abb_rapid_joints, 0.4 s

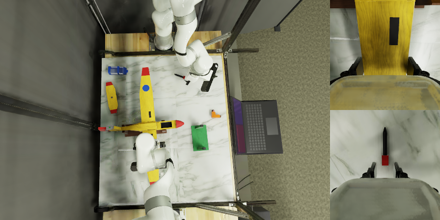R joints 34 -8 -23 -9 41 333, -141 -283 44, 18 -8 -98, -41 -91 0, 36. L joints 13 -2 -48 -1 55 190, 90 138 129, -1 9 -100, -100 -6 1, 76. Camera 16 134 1284, -1 -17 -98, -100 3 0
T_ROB_R: MoveAbsJ [34.0,-7.7,-23.3,-8.9,40.8,333.3], vmax, fine, tool0;
T_ROB_R: g_MoveTo 35.9;
T_ROB_L: MoveAbsJ [13.3,-2.1,-47.5,-0.7,54.8,190.1], vmax, fine, tool0;
T_ROB_L: g_MoveTo 75.8;

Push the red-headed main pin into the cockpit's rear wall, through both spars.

T_ROB_R: MoveAbsJ [33.9,-5.9,-22.7,-9.4,38.5,333.7], vmax, fine, tool0;
T_ROB_R: g_MoveTo 35.5;
T_ROB_L: g_MoveTo 34.8;
